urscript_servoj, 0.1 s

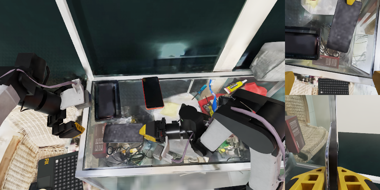R joints 36 119 28 71 -44 -103, 241 12 45, 13 96 -25, 7 24 97, 11. L joints -4 87 74 -71 32 78, 273 205 177, 5 -53 -85, -99 -11 1, 93. Camera 1 39 715, 51 -5 -86, -10 -99 0
servoj([0.6334, 2.0766, 0.4828, 1.2336, -0.7633, -1.7971]) # right
rq_move(225) # right
servoj([-0.0722, 1.5119, 1.2832, -1.2420, 0.5537, 1.3583]) # left
rq_move(2) # left

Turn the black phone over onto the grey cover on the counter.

servoj([0.6307, 2.1066, 0.4896, 1.2619, -0.7629, -1.7958]) # right
rq_move(255) # right
servoj([-0.0720, 1.5139, 1.2848, -1.2414, 0.5504, 1.3597]) # left
rq_move(0) # left
